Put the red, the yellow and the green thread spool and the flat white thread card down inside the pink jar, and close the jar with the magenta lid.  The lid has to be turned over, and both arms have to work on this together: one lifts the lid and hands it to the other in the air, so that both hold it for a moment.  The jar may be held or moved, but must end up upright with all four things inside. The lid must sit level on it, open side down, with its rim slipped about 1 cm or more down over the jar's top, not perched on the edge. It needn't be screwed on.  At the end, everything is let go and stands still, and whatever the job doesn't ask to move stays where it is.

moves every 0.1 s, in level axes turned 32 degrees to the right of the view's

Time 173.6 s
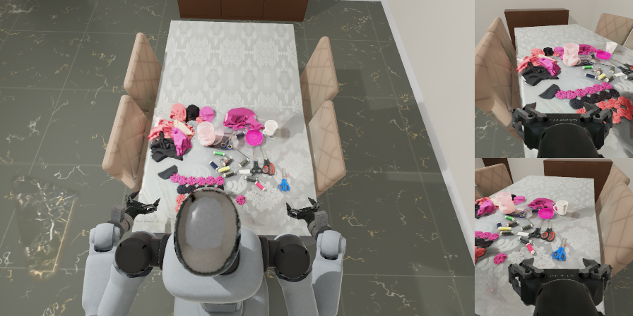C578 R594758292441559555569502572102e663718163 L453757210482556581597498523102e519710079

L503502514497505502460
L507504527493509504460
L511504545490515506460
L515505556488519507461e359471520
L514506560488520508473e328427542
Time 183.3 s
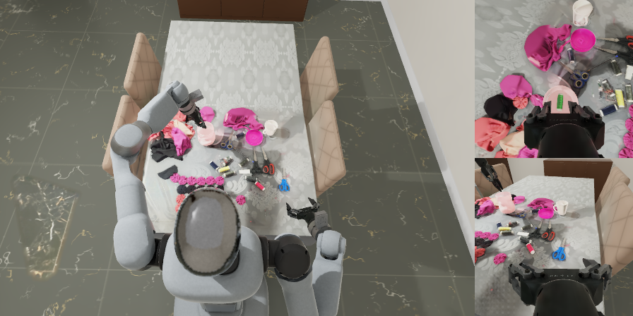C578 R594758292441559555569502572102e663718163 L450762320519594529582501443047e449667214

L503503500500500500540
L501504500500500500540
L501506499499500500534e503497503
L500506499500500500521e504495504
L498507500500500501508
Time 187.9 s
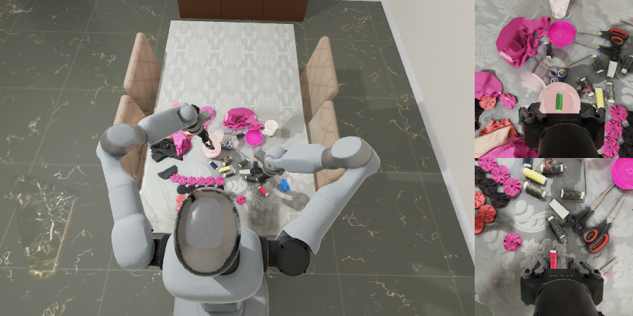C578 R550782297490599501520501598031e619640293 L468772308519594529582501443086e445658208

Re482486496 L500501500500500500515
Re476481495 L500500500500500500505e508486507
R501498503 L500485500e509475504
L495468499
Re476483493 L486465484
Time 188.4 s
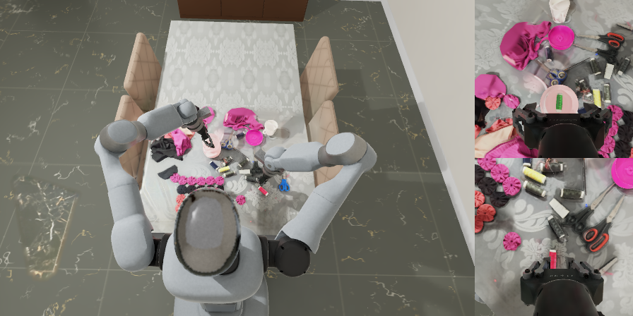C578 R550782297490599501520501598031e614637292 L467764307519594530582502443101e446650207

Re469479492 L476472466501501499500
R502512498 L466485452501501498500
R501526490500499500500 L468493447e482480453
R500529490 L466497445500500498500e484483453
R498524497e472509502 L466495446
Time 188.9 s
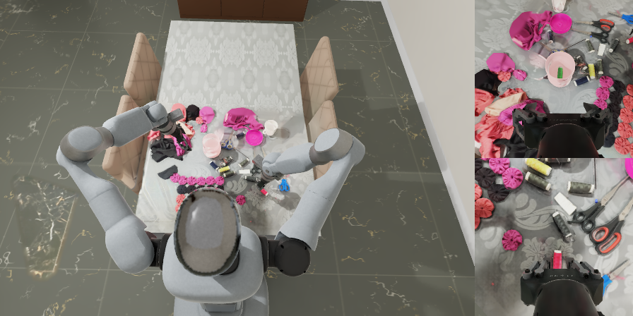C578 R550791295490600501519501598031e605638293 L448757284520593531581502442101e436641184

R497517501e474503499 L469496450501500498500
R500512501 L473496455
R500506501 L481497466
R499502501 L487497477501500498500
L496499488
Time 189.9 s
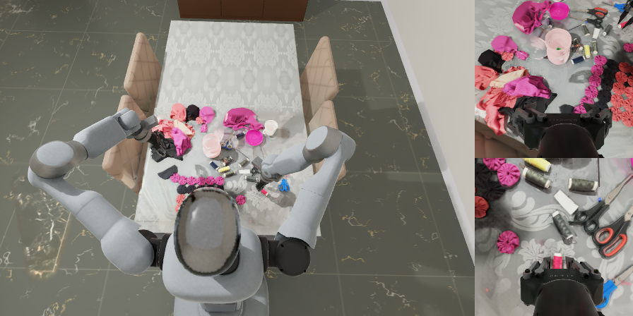C578 R549795295490599501519501598031e599640293 L436755266522592533581501441101e432640165

hold
hold
hold
R500500500500500500469
R499501500500500500469
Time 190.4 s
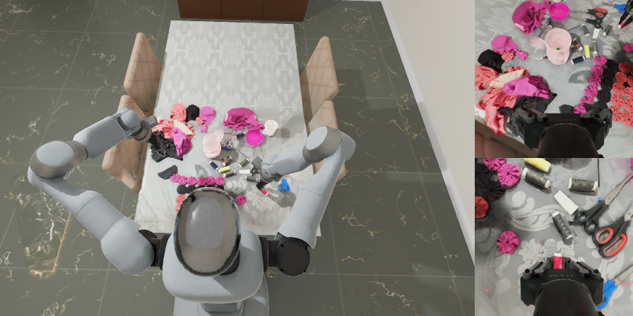C578 R549795295490599501519501598017e599639293 L436755266523592533581501441101e432640165

R499501500500500500481
R500502499500500500487
R500487499500501500487
R500472499500501500487
R480462504501505503490
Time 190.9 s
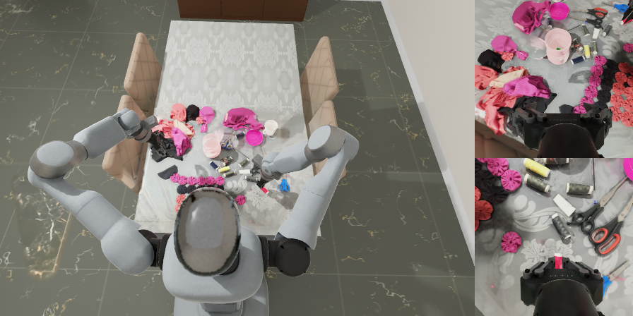C578 R549790295490600501520501598014e600636292 L436755266523592533581501441101e432640165

R462461506502508505490
R448467509503508506490e484484490
R442475510503508505490e476492493
R440478512504508505490
R440478510503509506490
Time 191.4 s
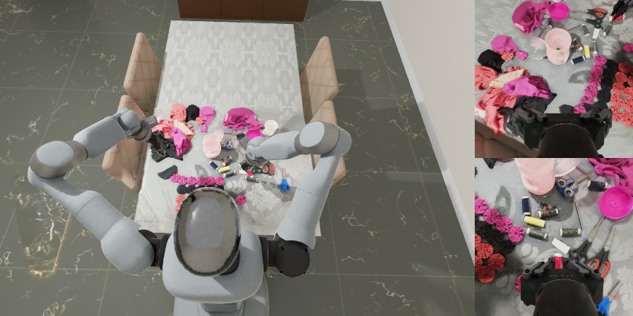C578 R522774300481598509539499592014e593630288 L436755266523592533581501441101e432640165

R441479509503509505490
R440479510503508505490
R440479509503508506490e485516504
R441479510503509505490e488522507
R439482507501510506490
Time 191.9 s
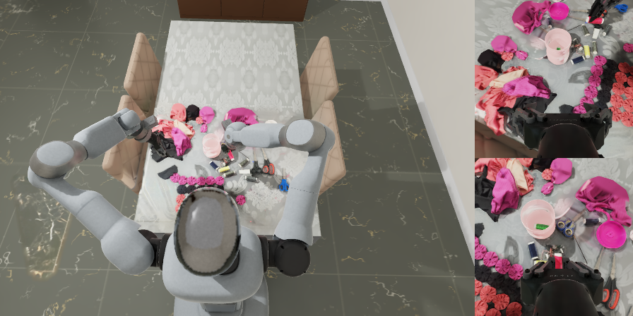C578 R496764305476596517553498585014e584634287 L436755266523592533581501441101e432640165

R437483509502509506490
R443490509503508505490e476530502
R447495509502507505490e480538505
R461501503500506504490
R471500503501504503490
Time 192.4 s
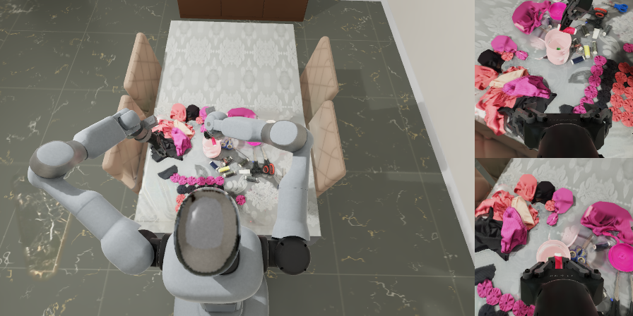C578 R468759309471592525565500576014e571646287 L436755266523592533581501441101e432640165

R485500502e496517503
R496500500e503514506
R500501499
hold
hold
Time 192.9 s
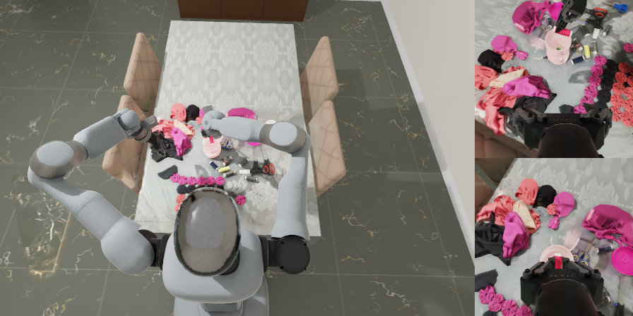C578 R466759310470592525565501576014e569651288 L436755266523592533581501441101e432640165

hold
R497514501
R493528503
R493540502e494543504
R494543504e496548504
R496536501
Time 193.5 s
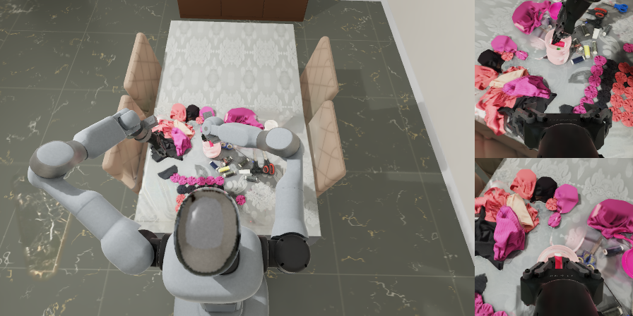C578 R463774311470592525565500576014e567664288 L436755266523592533581501441101e432640165

R496524502
R496516502
R498516501
R499509501
R500503500
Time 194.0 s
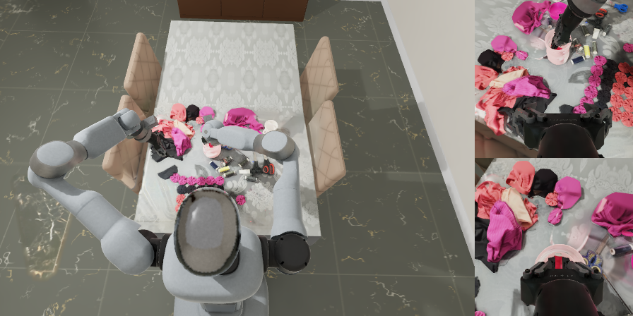C578 R462781312470592525565501576014e565670287 L436755266523592533581501441101e432640165

hold
hold
hold
R500500500500500500514 L500500500500500500460
R500499500500500500508 L500500500500500500460
R500499499500500500506 L500500500500500500460
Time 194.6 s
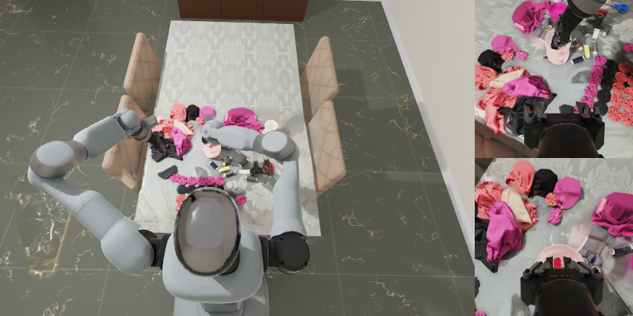C578 R462781312470592525565501576022e565670288 L436755266523592533581501441066e432640166

L500500500500500500460
R502485498 L500500500500500500472
R504471497 L500500500500500500485e502495504
R509452500500505500500e521481510 L513503505e503495509
R516443501499510500500e526481512 L523507509
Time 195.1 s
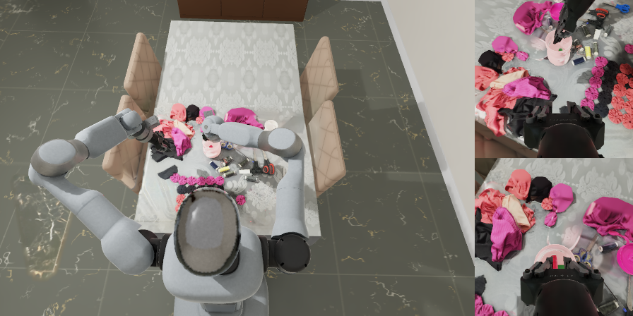C578 R466768312473593527570500571022e570665290 L438756267522592533581502442033e433639168

R527451512498514502500 L543512514498501500500
R539462525499518501500 L552515518
R550484534499520500500e541508515 L559515520
R549497535499519500500e541521514 L558517518499502500500
R552516532497519500500 L559517518
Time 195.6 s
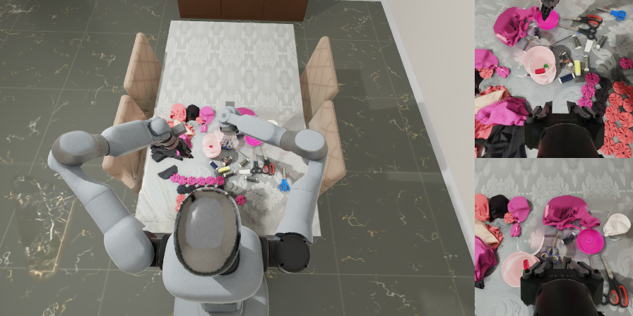C578 R488757327483593533590501544022e588664296 L464764278521592532581502441033e436641183

R549520532498518500500 L558517519498501500500
R551523533498518499500 L556518518
R552524534498519499500e530523504 L556518520
R546529530498519500500e523527503 L543526515499501500500e521509541
R538533524498518500500 L531533513e523510540
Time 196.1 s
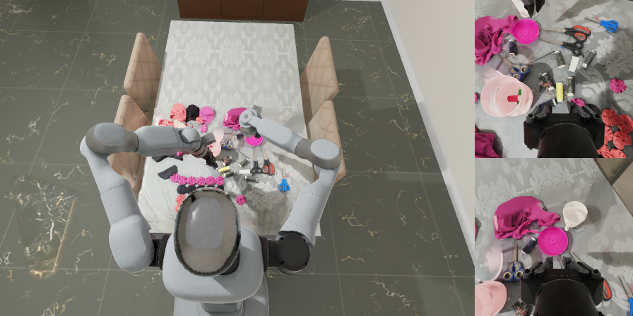C578 R513769344494594535599501512022e601672299 L491774287522593530580501440033e444646202

R521530513499513499500 L511531507499500502500
R508527504499509500500 L502526503
R500517498499504500500 L498513502
R501507499 L498505500e504499505
L498501501e504496503
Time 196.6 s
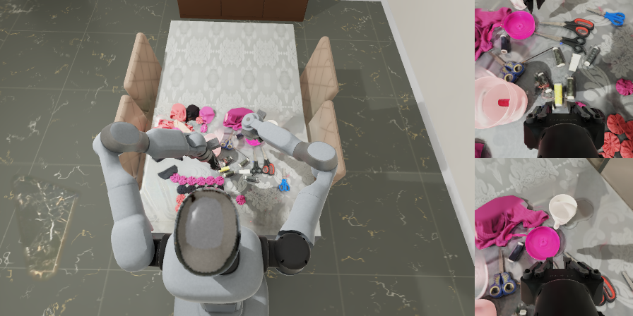C578 R516778346499594534600501502022e600677298 L493782289520593529580501440033e447649209

L498500501
hold
hold
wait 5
L503512504500499500500
L506525509500497500500
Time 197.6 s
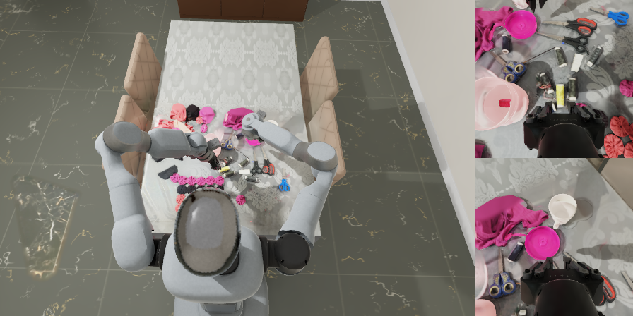C578 R516778346499594534600501501022e600678298 L493786290520594529581501441033e449650211

L507527508
L505521508
L503514507e508508510
L503510503e507504508
L499505501
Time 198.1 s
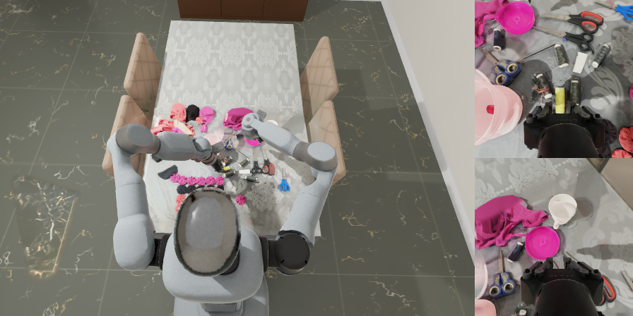C578 R516778346499594534600501501022e600678298 L496794293520593530582501442033e452656216

L499503500
hold
hold
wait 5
L500501500500500500468
L500501501500500500468
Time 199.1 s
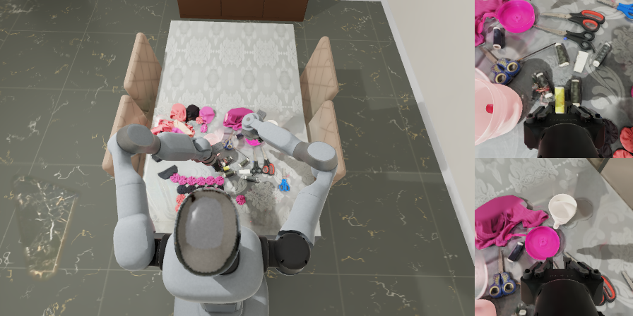C578 R516778346499594534600501501022e600678298 L495795293519594530582501443020e452656217

L500501501500500500480
L501501500500500500481
L500486499499501500481
L500472499499502501490
L495453503499507505490
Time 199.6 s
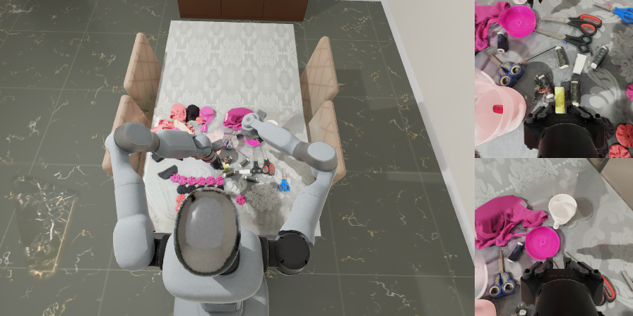C578 R516778346499594534600501501022e600678298 L494787293518594527580502440020e453651216

L494444502497512507490
L481444510497516510490
L467451513496517512490
L454458519496516512490
L449462523497516512490
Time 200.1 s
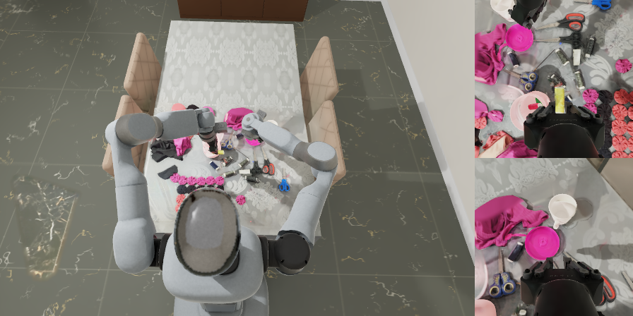C578 R516778346499594534600501501022e600678298 L482763297508599515557508418020e463634217

L448478523497514511490
L451491522497512510490
L461501516498509508490e498519509
L472502512499506506490e491519503
L489501507
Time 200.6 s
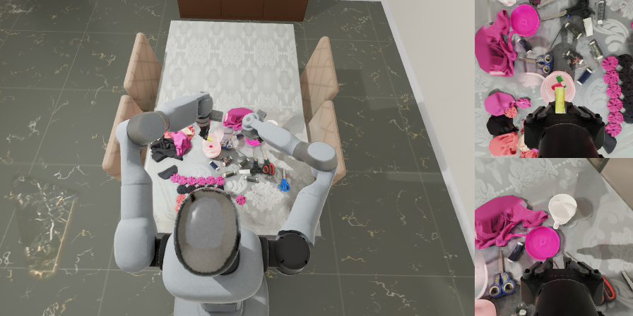C578 R516778346499594534600501501022e600678298 L463760305496599510539511409020e466638222

L498499504
L500498501
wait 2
L502513504
L503527508
L506539508e495536510
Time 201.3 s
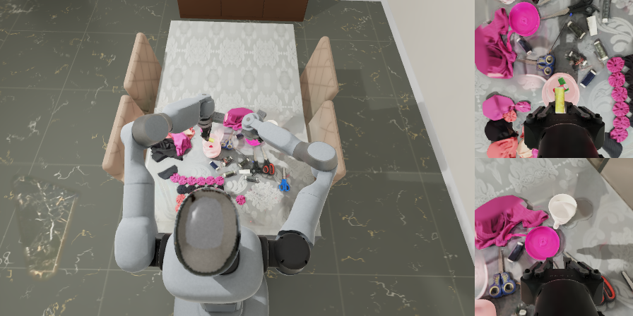C578 R516778346499594534600501501022e600678298 L464765307496599510539511409020e467642224

L505541509e493540508
L505533506
L503523505
L501515506
L502514504e496517500
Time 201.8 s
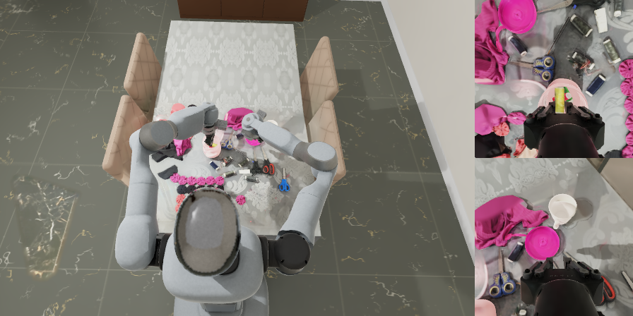C578 R516778346499594534600501501022e600678298 L466782310496599510539511408020e466657228

L500507502e494512498
hold
L498499501
hold
hold
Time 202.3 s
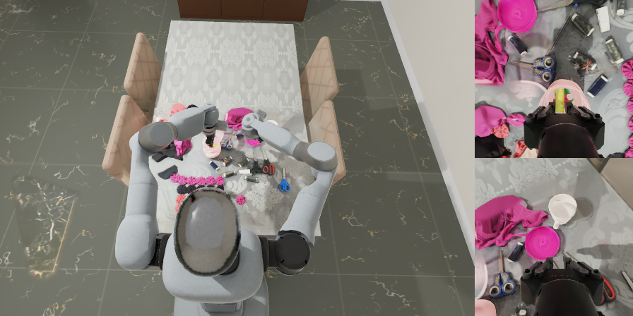C578 R516778346499594534600501501022e600678298 L466783310496599510539511409020e465659228

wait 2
L500499500500500500514
L500499500500500500508
L500498500500500500506
hold
L498487498e490495492
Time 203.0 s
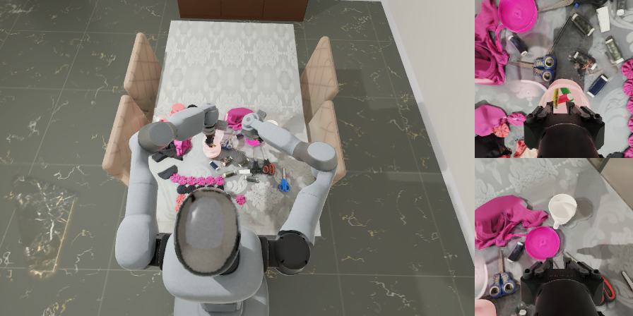C578 R516778346499594534600501501022e600678298 L466782310496599510539511409028e465659227

L497476495e486488488
L500458495502499496500
L504448492502499494500
L521453491503498491500
L542464491504497488500
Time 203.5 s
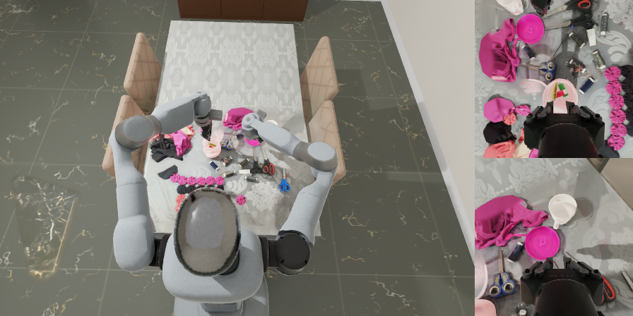C578 R516778346499594534600501501022e600678298 L466762307503599514543511410028e456648218

L556488488504497486500
L559504489504497487500
L560522485503498487500
L559528487503498487500
L555532486503498487500
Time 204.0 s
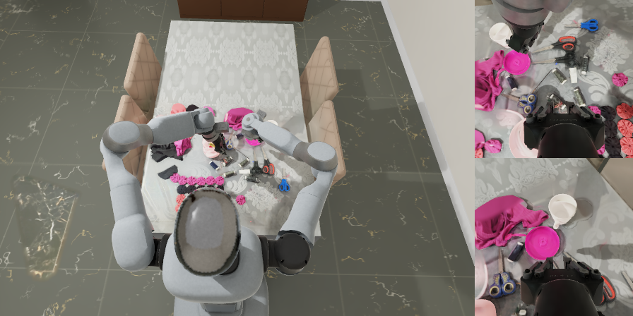C578 R516778346499594534600501501022e600678298 L497766303527593524552507415028e448655211

L555531489503498487500
L543533492503497488500
L533535496503498489500
L518530498502498492500e501522502
L508523501501498495500e503514503
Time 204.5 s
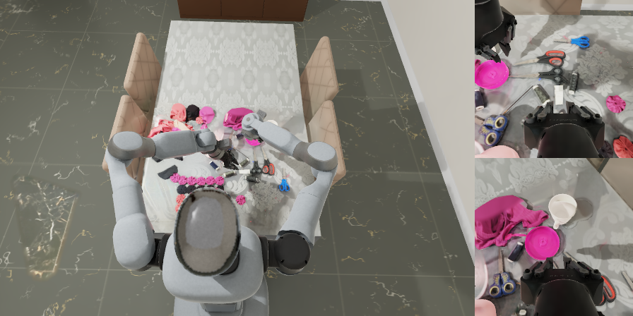C578 R516778346499594534600501501022e600678298 L514782301542585530556501417028e445670210

L501512502
L500506499
hold
hold
hold
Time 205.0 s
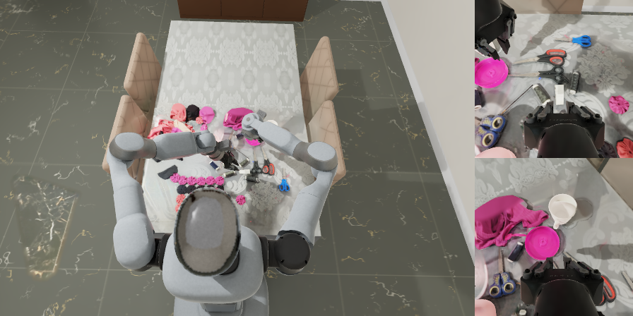C578 R516778346499594534600501501022e600678298 L514784301543585531557501418028e446672211

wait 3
L509506505500500500509
L517511510500501500509
L520517510500501499507
L516519512
L511518509
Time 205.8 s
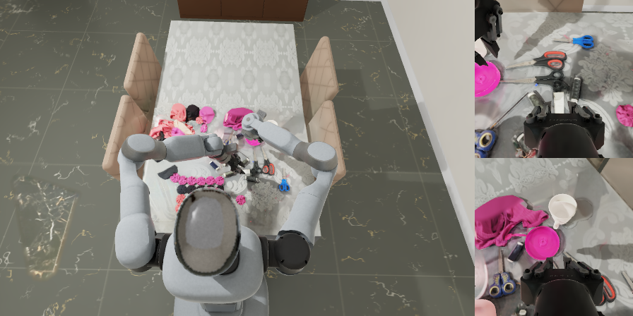C578 R516778346499594534600501501022e600678298 L521791305544585530556501417036e452677217

L507512506
L503508505
L503507503
L502504501
hold
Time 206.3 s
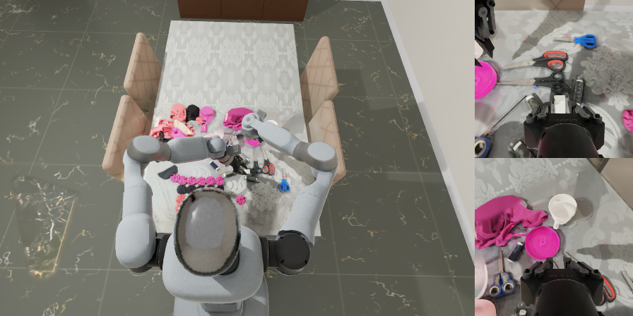C578 R516778346499594534600501501022e600678298 L523795307544585531556501417037e454680219

hold
hold
L500501500500500500463
L501501500499500500463
L500501500499500501476
L500501500500500501478
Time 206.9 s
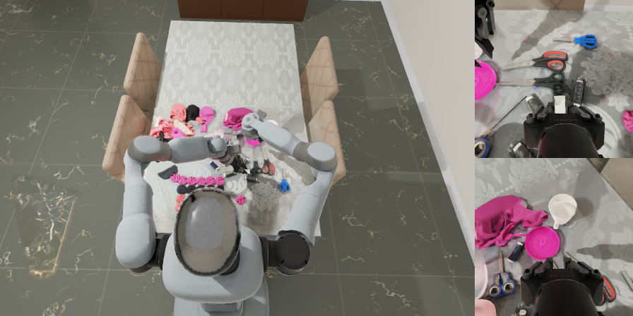C578 R516778346499594534600501501022e600678298 L524795307544585530556501417023e454679219

L499487499500500501478
L498472498499500501478
L485455502499500504490
L475448503498500508490
L464449504497499510490
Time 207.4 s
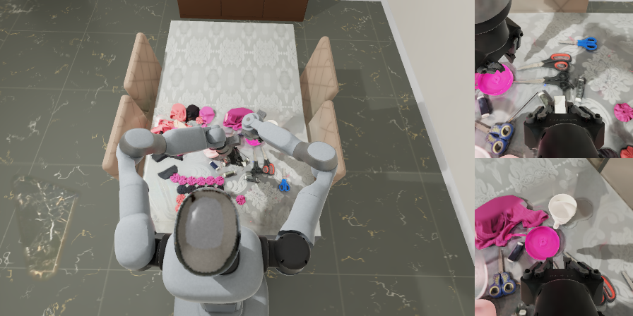C578 R516778346499594534600501501022e600678298 L515778307535590527557503418023e452666218

L459455503496500510490
L450462502496499511490
L446464505496499511490
L443477504496499511490
L438487505497498512490
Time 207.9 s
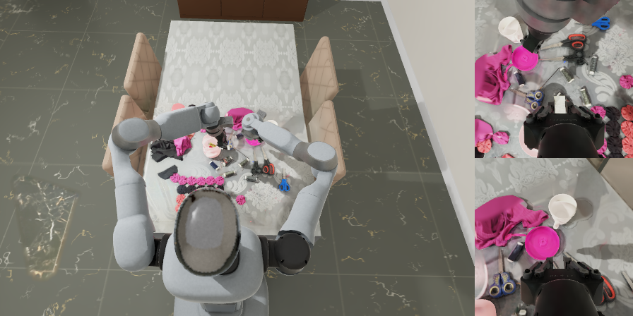C578 R516778346499594534600501501022e600678298 L488762308516597520556508418023e454650217

L442496502496498511490e510484505
L448497503497499509490e511488506
L461497503498499507490
L470497502499499505490
L488497502
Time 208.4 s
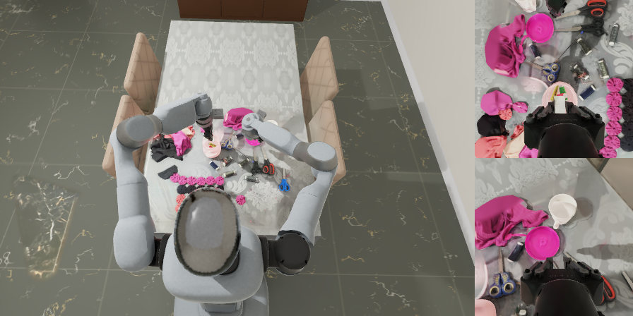C578 R516778346499594534600501501022e600678298 L468762308503599515557511418023e457646218

L496497502
L501498501
L501498501
L501498500
L501498500
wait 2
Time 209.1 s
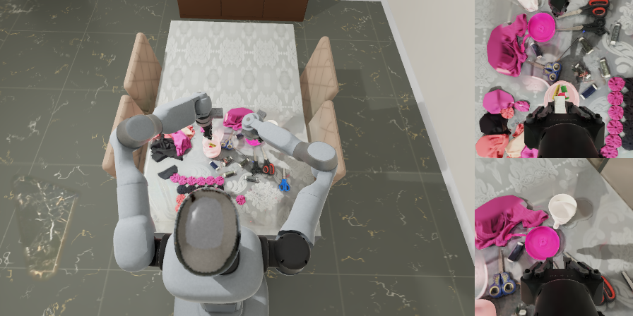C578 R516778346499594534600501501022e600678298 L467762309503599516556512418023e457647219

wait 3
R501507509500500500508 L500513502
R502515518500500500508 L500526503
R504524522500500500506 L500537503
R504529521 L499538505
R504526515 L498529505
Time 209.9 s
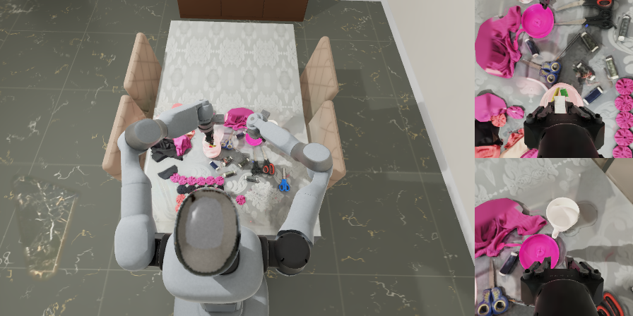C578 R517787355498594534600502502030e597682297 L468776310503599515556511418023e459655222

R502522510 L497520504
R499516506 L497514505
R500513503 L498514503
R500507501 L499508502
R500503500 L498503501
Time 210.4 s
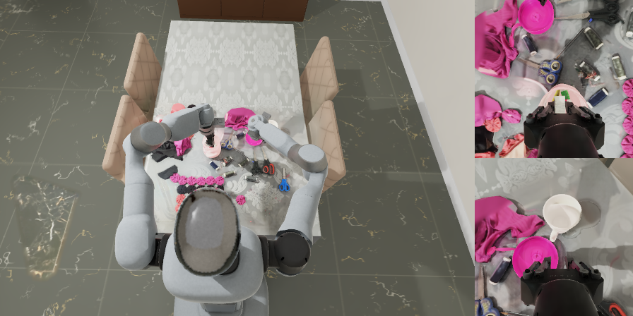C578 R518793358498594534600502501030e594686296 L468782311503599515556511418023e460660224

L498500501
R498501499
R498501499
R499501499
hold
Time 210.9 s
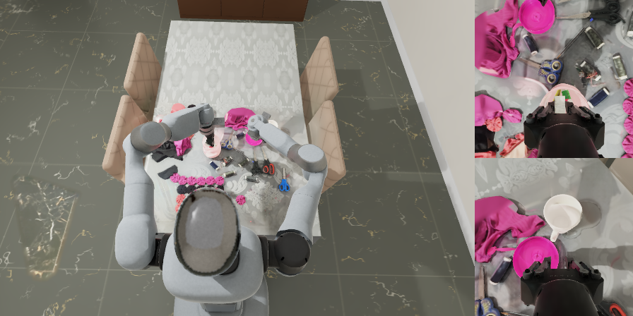C578 R518793358498594534600501501030e594686296 L467782311503599516556511418023e460660224

hold
R500500499500500499470 L500500500500500500514
R500499499500500500470 L500499500500500500508
R499499500500500500482 L500499500500500500506
hold
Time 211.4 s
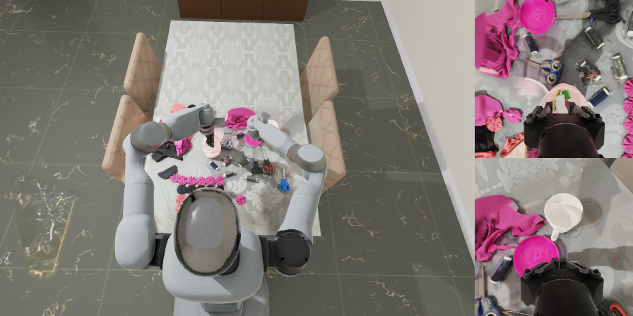C578 R517793357498594534600501502003e594686296 L467782311503599516556511418030e459659223

L500485498
R501499500 L500471496
R501488491 L502453492503502493500
R500478483 L506444485505504486500
R496459477500499504499 L505444472508505480500
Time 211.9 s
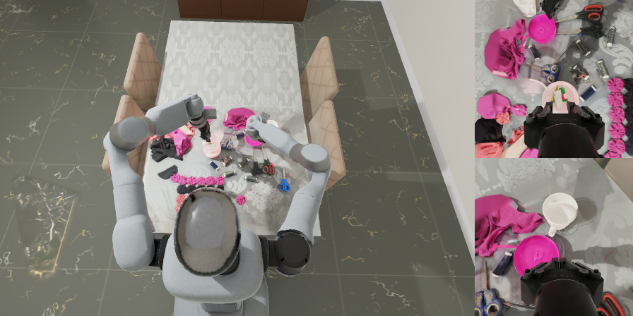C578 R519787353499594534600501501002e599683297 L467762306516596521555509417030e450649211

R495446473499499506499 L512449462510507476500
R492445471498497517499 L512455453509507475500
R487451468496496527499 L515454454510508475500e463513429
R493464461495496528499 L513454455510507475500e469522432
R487470455495496530499 L511454455510507475500
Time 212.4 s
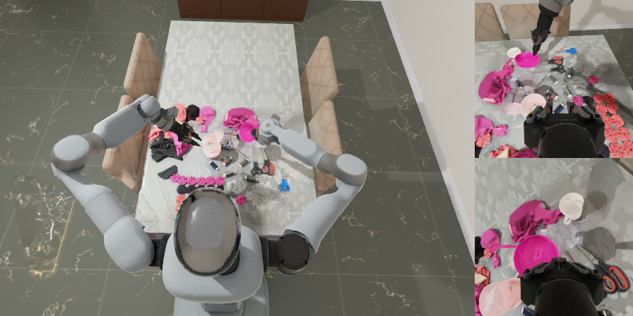C578 R514765340467590529594533504002e625675297 L470739285556577531548502412030e431650178

R487477449494495530499 L512454456510507475500
R489478450494496529499 L510454456510507475500
R489477451495496529499e543501481 L516467467510506477500
R489477451495496529499e535498483 L523478479509506478500e496526483
R492480452494496528499 L527493492506505483500e498523501
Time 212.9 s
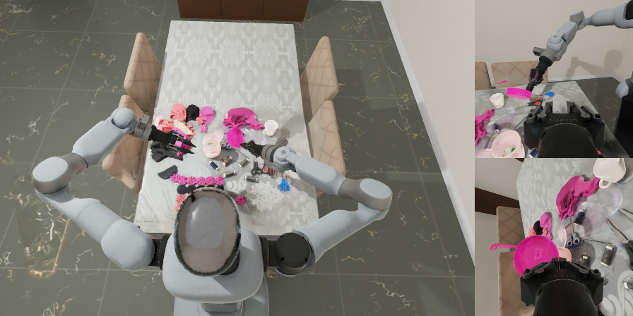C578 R505750313418555516556583504002e650679288 L479720266587536533536499407030e427661159

R491481452494496528499 L522503504505503489500
R492483452494496528499 L513502505503502495500
R491482452494496528499 L503500502
R491484452494496527499 L499497502
R489483451494496527499 L500498501
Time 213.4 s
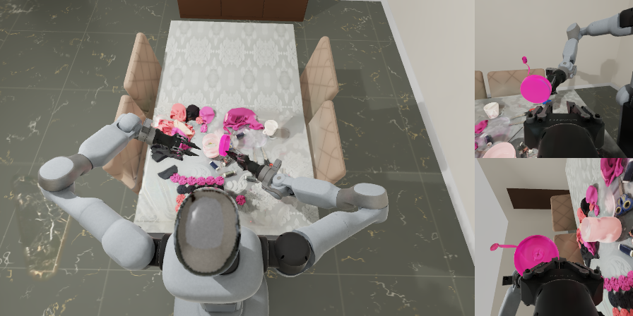C578 R500737289400504507504600497002e649683288 L483721267590529532534500406030e427665161

R490486456495496525499 L500498501
R490488459496496522499e442510521 L500498501
R492493470497497516499
R494495477498497511499
R497499490499499506499
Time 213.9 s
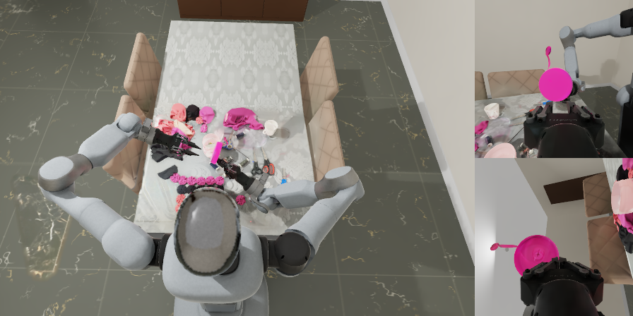C578 R496730274404471503471595490002e627687295 L483721267590529532534500406030e427665161

R498502495
hold
hold
hold
L506502503500500500540
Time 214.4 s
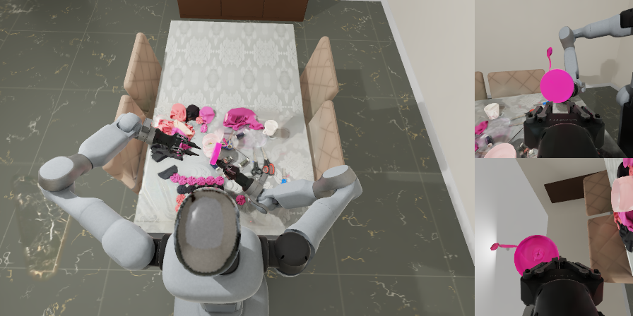C578 R496731274404471503471595490002e625688295 L483721268590529532534500406030e427665161

L512504506500500500540
L516505506499500500540
L516505505499500500540
L516506505500501500530
L516507505500501500516
